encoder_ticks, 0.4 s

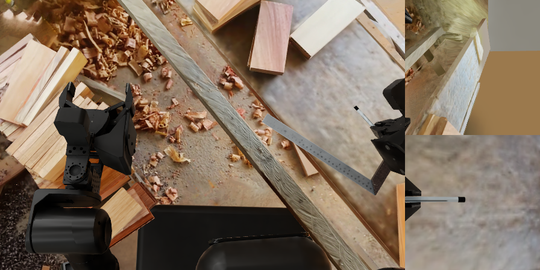R joints 76 -80 -66 -130 -79 62 5, 323 -375 18, 30 20 -93, 54 -84 0, 6. L joints 5 8 10 -156 19 79 -2, 461 225 166, 95 -15 -26, -15 -99 2, 105. Camera 169 54 991, 19 -2 -98, -11 -99 0
2914,1140,1297,566,1155,2758,2100,6,2100,2137,2166,269,2265,2945,2030,105

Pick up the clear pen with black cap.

2895,1142,1265,561,1130,2804,2108,0,2100,2137,2166,269,2265,2945,2030,105
